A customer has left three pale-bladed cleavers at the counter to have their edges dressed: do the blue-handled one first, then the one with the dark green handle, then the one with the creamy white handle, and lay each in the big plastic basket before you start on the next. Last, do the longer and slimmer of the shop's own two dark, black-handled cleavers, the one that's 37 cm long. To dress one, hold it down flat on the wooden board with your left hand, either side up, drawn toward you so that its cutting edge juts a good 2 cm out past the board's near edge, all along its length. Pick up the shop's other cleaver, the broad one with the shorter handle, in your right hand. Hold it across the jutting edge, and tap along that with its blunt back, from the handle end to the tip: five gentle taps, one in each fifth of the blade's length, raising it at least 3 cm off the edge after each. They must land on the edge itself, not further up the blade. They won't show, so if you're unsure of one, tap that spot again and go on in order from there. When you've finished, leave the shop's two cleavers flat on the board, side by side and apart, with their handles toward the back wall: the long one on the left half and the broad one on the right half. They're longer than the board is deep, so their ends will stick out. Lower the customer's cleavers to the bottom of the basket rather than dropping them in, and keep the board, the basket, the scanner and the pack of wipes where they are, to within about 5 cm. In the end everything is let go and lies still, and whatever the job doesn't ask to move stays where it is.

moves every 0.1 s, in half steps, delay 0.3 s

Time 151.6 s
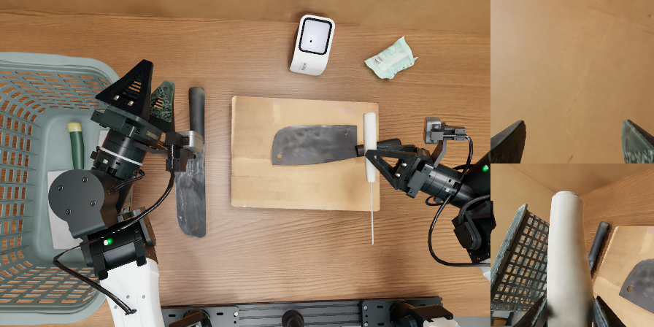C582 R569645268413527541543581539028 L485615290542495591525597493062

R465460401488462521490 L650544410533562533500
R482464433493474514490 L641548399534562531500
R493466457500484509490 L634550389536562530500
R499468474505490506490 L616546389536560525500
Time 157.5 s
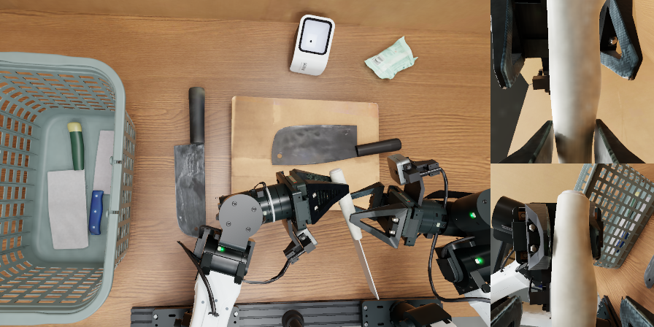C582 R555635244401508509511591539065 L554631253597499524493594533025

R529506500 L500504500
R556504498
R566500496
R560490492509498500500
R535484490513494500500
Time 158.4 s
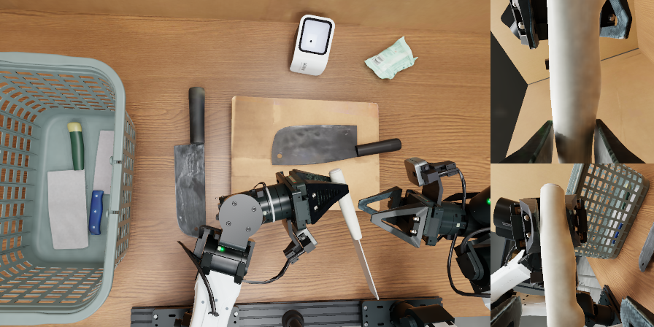C582 R565637243401510509512594532066 L554632253597499524493594532025

R506486504509502500500
R505488502507500501500
R503492501
hold
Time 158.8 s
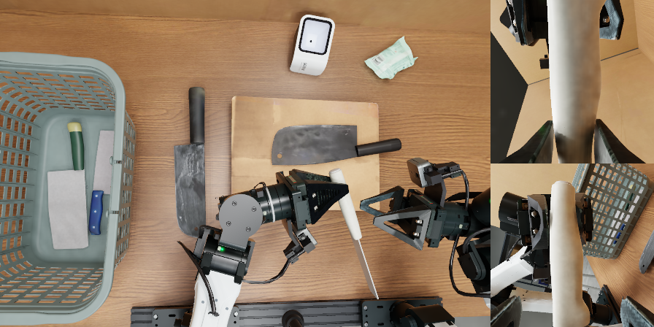C582 R565636243401509508511593536066 L554632253597499524493594533025

hold
hold
R504492522492510497500 L479502499498500501490
R506484541484518494500 L461504496496498502490
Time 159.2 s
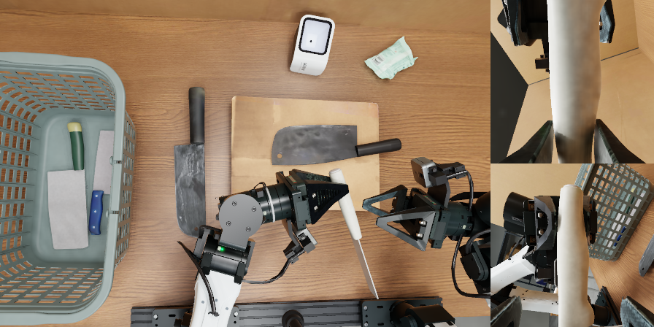C582 R566635243401508508511592538066 L554632253597499524493594533025

R514492586461536487500 L453520517473488504490
R520512623439554482500 L449528537453478504490
R525556649417570472500 L455534550439468506490
R528588657404582465500 L458530566434460509490
R536620644401586458500 L459530569435454512490
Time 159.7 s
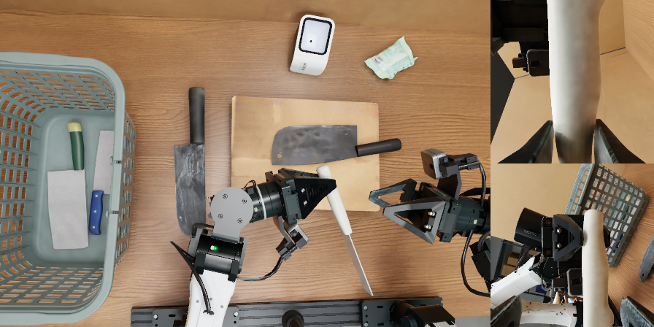C582 R567630249402512515516594530066 L549638256596506528488597520025

R543642626401588449500 L457538569434452515490
R550654594409588441500 L452552553432450520490
R559656574413586432500 L449556541432450525490
R574650550424584423500 L444554522434452528490
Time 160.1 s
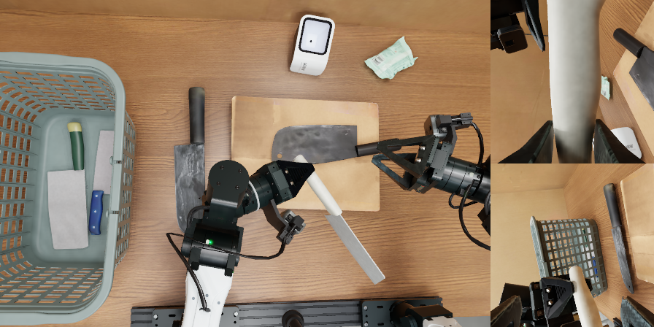C582 R571640271417542536534590473066 L544651262587530539479594473025

R584642534433580417500 L441552510436452532490
R597624514444574407500 L436552490436454538490
R603606503452568401500 L433550478436456543490
R599578500466556403500 L425550462435456550490
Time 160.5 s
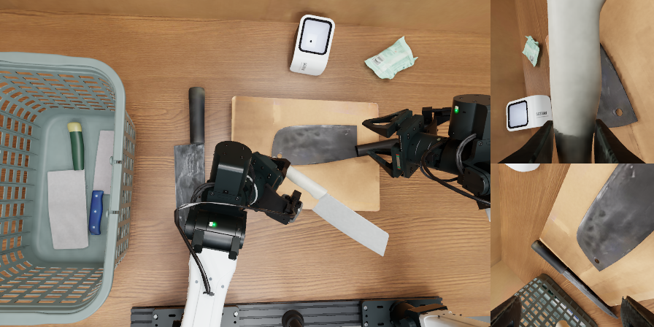C582 R578662279452582531539552424066 L535667263568564536475566429025

R593556501477546407500 L417550450434456557490
R568534504490532432500 L430554458448462550490
R545522506500520456500 L444558473463470544490
R528514503501512473500 L468552493480480524490
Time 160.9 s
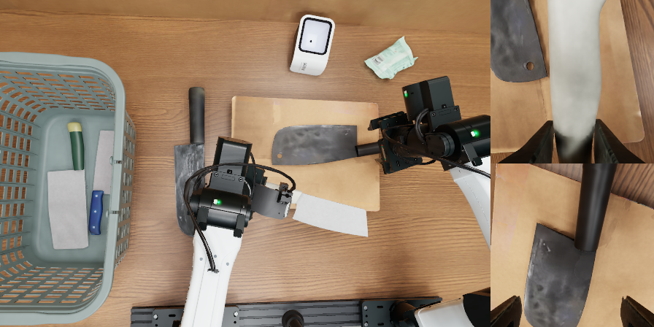C582 R590676278499599510528510405066 L522681254538592511482519404025

R517514499498508481500 L488550497490488511490
R509516496497506484500 L500542496496494502490
R508520494496504486500 L505538491
R504518494495502489500 L507522490496498495490
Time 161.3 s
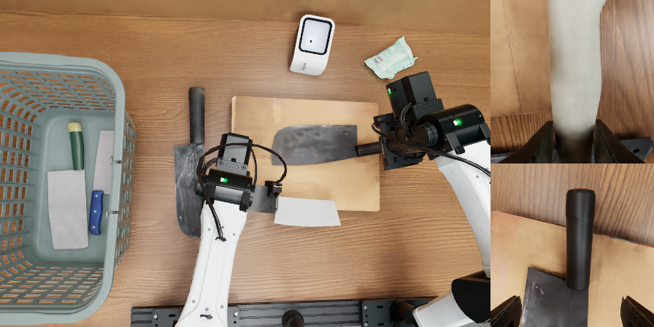C582 R596677280518598509521505402066 L513692249515599495494496400025

R504514494495502494500 L509510491496500495490
R502510495 L511502495496500495490
R501504497 L509500496497500495490
L510500498497500495490
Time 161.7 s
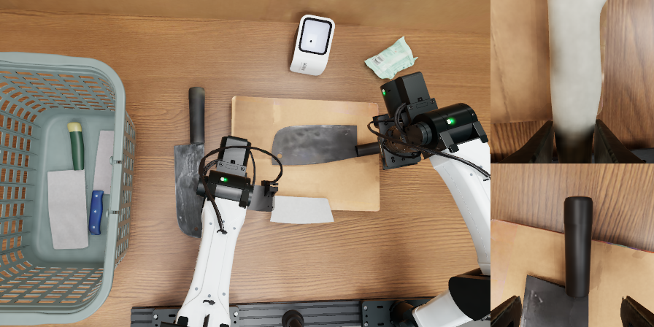C582 R597679279524597508519503402066 L512697249513599495496495400025

L510498498497500495490
L510498498497500495490
L510498498497500495490
L510498498
L508498498
L504498500
